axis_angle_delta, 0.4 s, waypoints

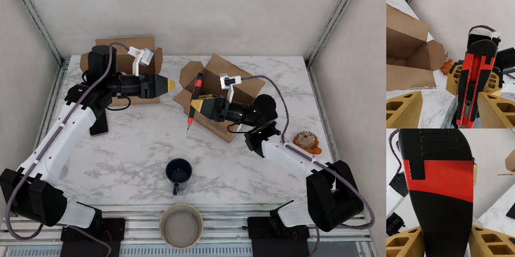R 285 -21 336, 18 97 15, 70 -2 -72, 35. L 325 52 362, 23 -94 -25, -59 -34 73, 48. Camera -157 6 973, 49 -3 -87, -1 -100 3

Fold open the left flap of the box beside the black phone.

right position: 2.5 -5.8 2.4; rotation: -0.48 -0.66 -0.58 17.8; gripper: 0.0
left position: 6.8 -0.3 -3.1; rotation: 0.65 -0.29 0.71 22.0; gripper: 4.8
